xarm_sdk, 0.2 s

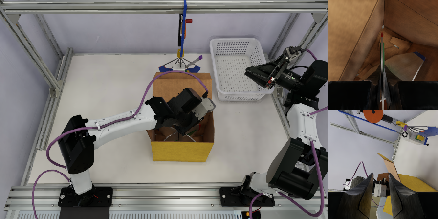R 347 -283 349, 63 77 0, 26 -21 -94, 26. L 227 -86 161, 29 -52 -80, -87 -48 0, 3. Camera -167 1 954, 51 1 -86, 0 -100 -1
right.set_servo_cartesian([346.8, -283.4, 349.0, -89.8, -19.3, -39.3])
right.set_gripper_position(262)
left.set_servo_cartesian([226.6, -86.1, 161.2, -180.0, -36.5, -61.0])
left.set_gripper_position(32)

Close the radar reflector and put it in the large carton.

right.set_gripper_position(267)
left.set_servo_cartesian([227.8, -86.6, 162.1, -180.0, -37.0, -61.0])
left.set_gripper_position(202)
